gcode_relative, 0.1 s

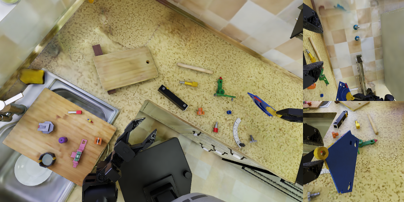R 194 -562 208, 37 45 -81, -56 -58 -58, 31. L 359 -7 183, 39 -90 16, -89 -42 -20, 62. Camera 363 79 799, 13 -20 -97, -36 -92 14

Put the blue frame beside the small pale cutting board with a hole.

T1 G91 G1 X1.8 Y5.3 Z0.1 A0.5 B-1.2 C0.5 S0.0
T2 G91 G1 X0.3 Y-0.7 Z-0.3 A-0.1 B-0.3 C-0.2 S61.8
